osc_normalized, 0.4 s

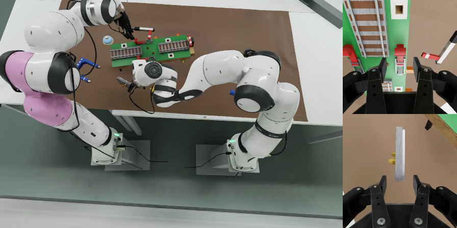R 269 250 70, 21 45 -87, 90 -44 -1, 49. L 536 268 157, 5 -25 -97, 98 21 0, 46. Camera -195 18 1042, 30 1 -95, 5 -100 1

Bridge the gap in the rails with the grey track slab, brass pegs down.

[0.015, 0.031, -0.061, 0.000, 0.000, 0.000, -0.12, 0.004, 0.000, 0.002, -0.001, -0.005, -0.001, -0.05]
